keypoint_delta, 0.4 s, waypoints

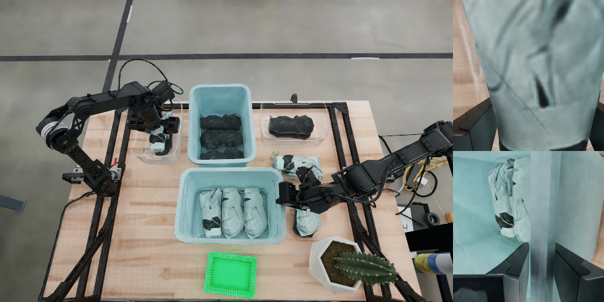R 155 760 173, -68 73 3, 73 68 -2, 16. L -280 868 471, -2 100 -2, 100 2 -10, 58. Camera 934, -1 91 41, 100 1 0

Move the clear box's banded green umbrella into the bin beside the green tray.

R500500500512511500489489500 L500492501457498503544500495
